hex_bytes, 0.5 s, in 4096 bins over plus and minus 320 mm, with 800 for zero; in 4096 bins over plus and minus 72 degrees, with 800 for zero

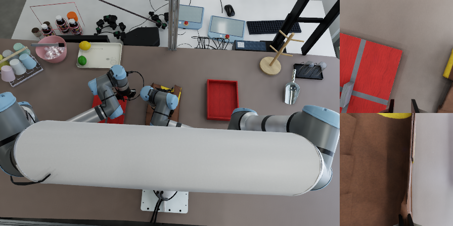R 20 1370 557, 41 91 -2, 91 -41 -6, 11. L -244 1319 641, 0 100 0, 98 0 20, 30. Camera 1443, 2 92 39, 100 -2 0

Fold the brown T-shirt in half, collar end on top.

8018007FD800800800FF8800800800800800800A74
